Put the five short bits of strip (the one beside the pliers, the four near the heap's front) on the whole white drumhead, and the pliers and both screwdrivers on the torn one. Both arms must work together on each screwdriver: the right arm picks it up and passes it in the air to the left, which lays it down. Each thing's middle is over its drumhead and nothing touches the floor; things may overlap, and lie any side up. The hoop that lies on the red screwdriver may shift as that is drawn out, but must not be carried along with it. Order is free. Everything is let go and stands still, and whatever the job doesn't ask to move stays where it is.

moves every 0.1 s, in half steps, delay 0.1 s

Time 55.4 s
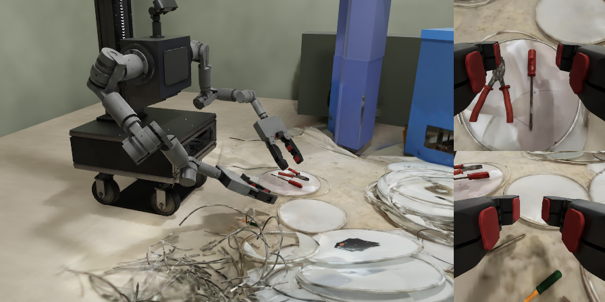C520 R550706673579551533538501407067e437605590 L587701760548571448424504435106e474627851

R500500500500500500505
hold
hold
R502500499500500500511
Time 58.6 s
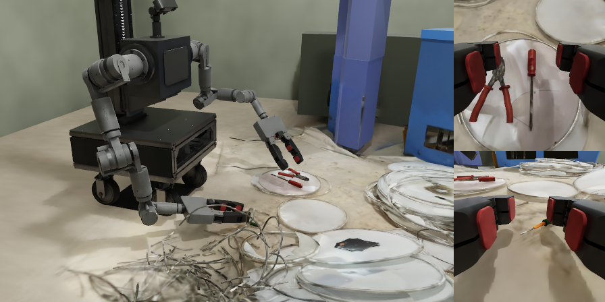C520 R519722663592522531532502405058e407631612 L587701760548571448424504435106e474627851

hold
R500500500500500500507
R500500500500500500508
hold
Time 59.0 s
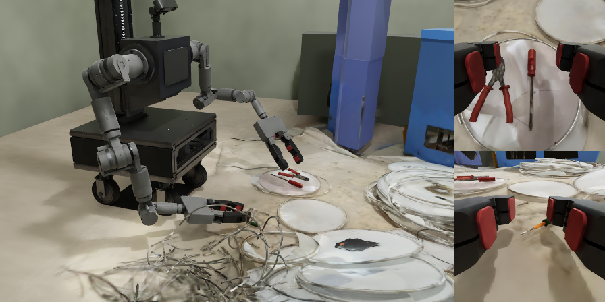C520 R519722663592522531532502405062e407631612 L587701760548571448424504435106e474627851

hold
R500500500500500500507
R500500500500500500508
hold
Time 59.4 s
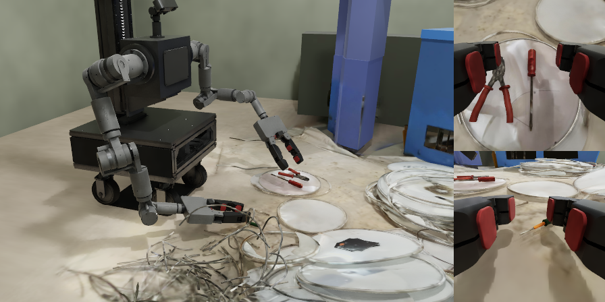C520 R519722663592522531532502405056e407631612 L587701760548571448424504435106e474627851

hold
R500500500500500500511
hold
hold
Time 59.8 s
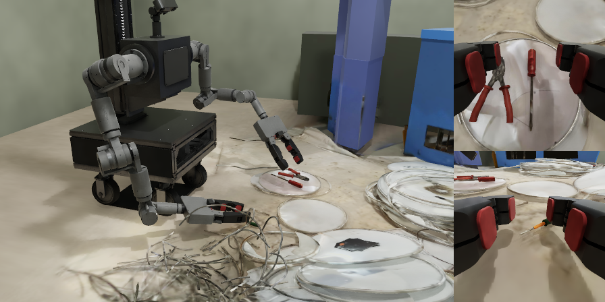C520 R519722663592522531532502405054e407631612 L587701760548571448424504435106e474627851

hold
R500500500500500500511
hold
hold
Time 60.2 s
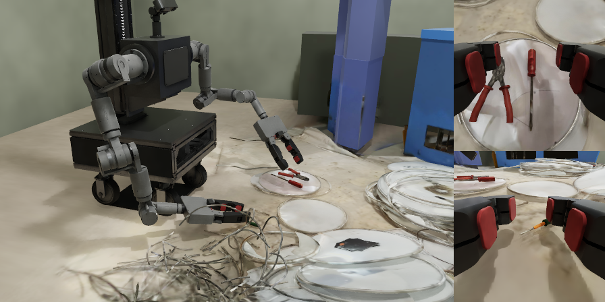C520 R519722663592522531532502405055e407631612 L587701760548571448424504435106e474627851

R500500500500500500507
R500500500500500500510
hold
hold
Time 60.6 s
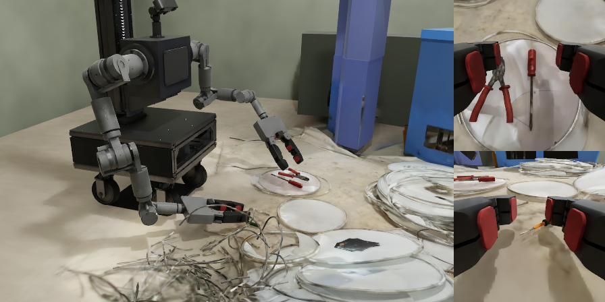C520 R519722663592522531532502405051e407631612 L587701760548571448424504435106e474627851

R500500500500500500507
R500500500500500500506
hold
hold
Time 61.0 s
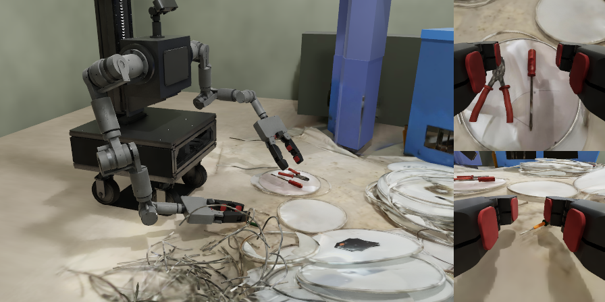C520 R519722663592522531532502405059e407631612 L587701760548571448424504435106e474627851

R501500502500500500510
hold
hold
hold
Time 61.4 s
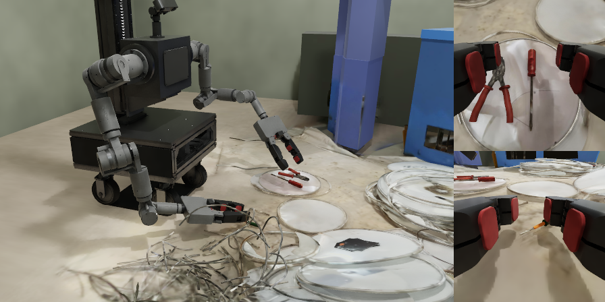C520 R519722663592522531532502405060e407631612 L587701760548571448424504435106e474627851

R500500500500500500510
hold
hold
R500500500500500500506
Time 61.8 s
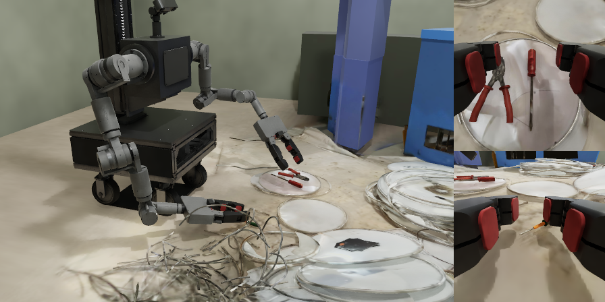C520 R519722663592522531532502405053e407631612 L587701760548571448424504435106e474627851

R500500500500500500511
hold
hold
R500500500500500500508
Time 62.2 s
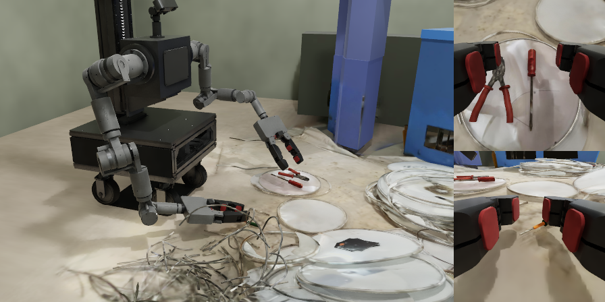C520 R519722663592522531532502405060e407631612 L587701760548571448424504435106e474627851

R500500500500500500509
hold
hold
R500500500500500500507
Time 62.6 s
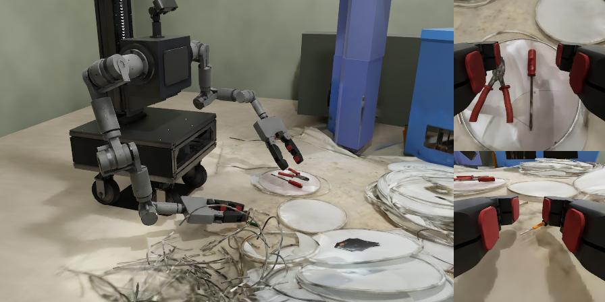C520 R519722663592522531532502405063e407631612 L587701760548571448424504435106e474627851

R500500500500500500507
hold
R496508495499500503510
R492516490496502506518
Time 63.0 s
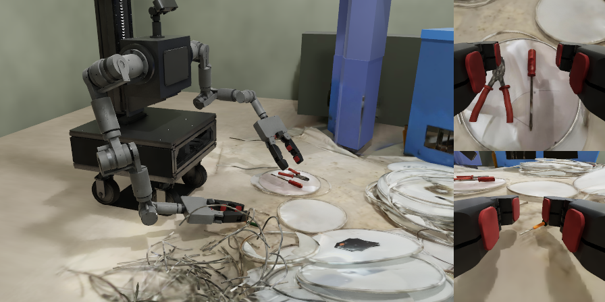C520 R519722663592522531532502405073e408631611 L587701760548571448424504435106e474627851

R493518492496502508500
R495520493
R498518494499500503508
R497518499500500500505
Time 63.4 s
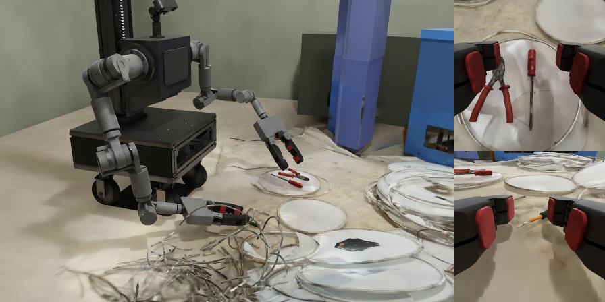C520 R518726660592526529530501405068e407631611 L587701760548571448424504435106e474627851

R498512501500500500460
R498504505500498500460e499502504
R501502502500500500496
R500504500500500500484
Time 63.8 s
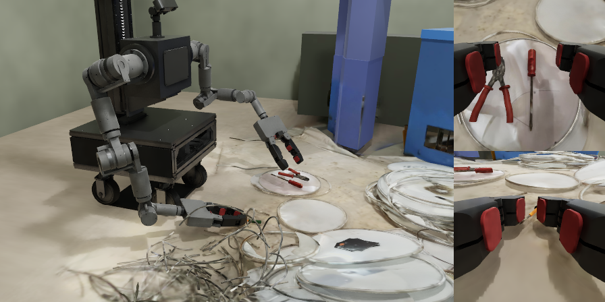C520 R518727661592526530531501405003e407632614 L587701760548571448424504435106e474627851

R500504500
R500504500
R500506500
R500506500
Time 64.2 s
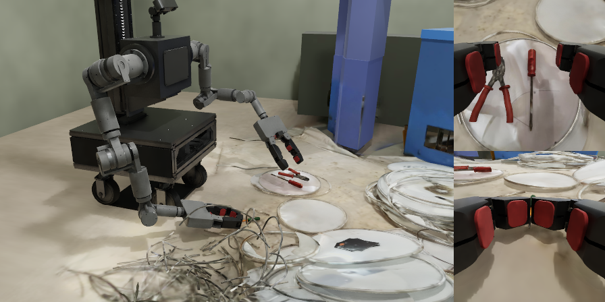C520 R518728660592526530531501405002e406633616 L587701760548571448424504435106e474627851

R499504503
R499504503
R500502500
hold
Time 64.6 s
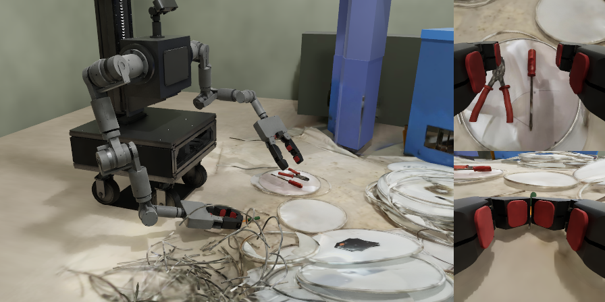C520 R518729661592526530531501405002e405633617 L587701760548571448424504435106e474627851

R500498500
R500494500
R502486499501500497500
R506482498e501498496
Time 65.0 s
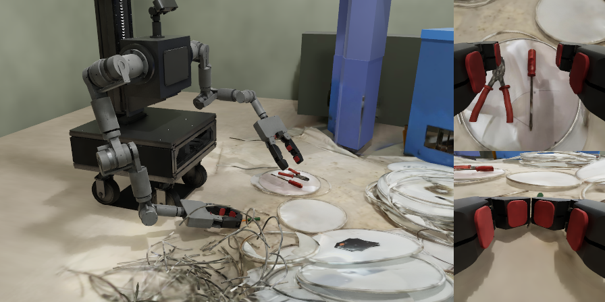C520 R518727662592525531531501405002e406633616 L587701760548571448424504435106e474627851

R504478501501500496500
R503476503502500495500e504498494
R504480501
R502486499501500497500
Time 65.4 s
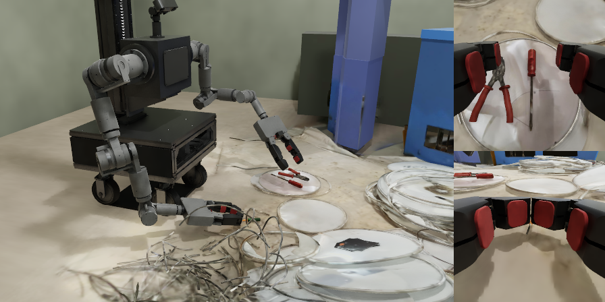C520 R519723663592523531532502405002e406632614 L587701760548571448424504435106e474627851

R501492497e499500504
hold
hold
hold
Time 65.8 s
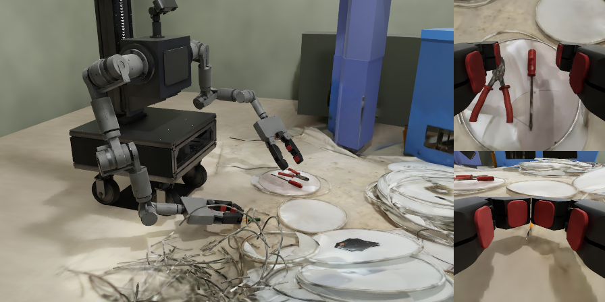C520 R519722662592522531531501405002e407632613 L587701760548571448424504435106e474627851

hold
R500498500500500500540
R500496500500500500540
R500498500500500500540
R500498500500500500506
R500498500500500500510
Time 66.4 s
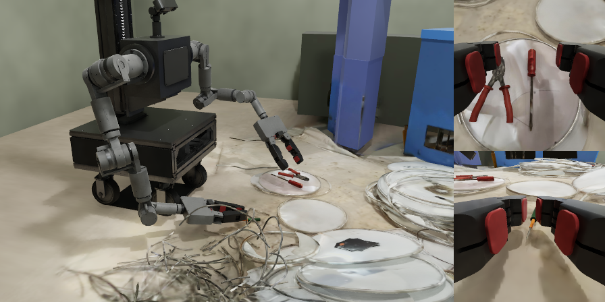C520 R519722662592522531531502405051e407631612 L587701760548571448424504435106e474627851

R502500499
R504502499498500501507
R503502501499500503500
R503504501
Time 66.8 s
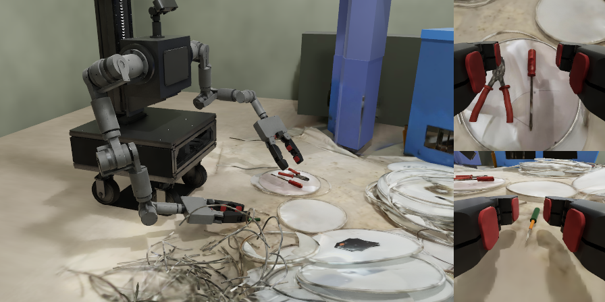C520 R519722662592523531531501405044e408631611 L587701760548571448424504435106e474627851

R504504499499500503505
R504504499499500503511e508494482
R504504499499500503500
R504502499499500503500
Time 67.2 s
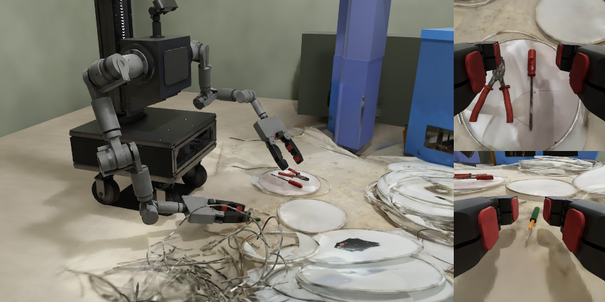C520 R520722662592524530531501405044e409630609 L587701760548571448424504435106e474627851

R504504499499500503505
R504504499499500503511
hold
R502502499
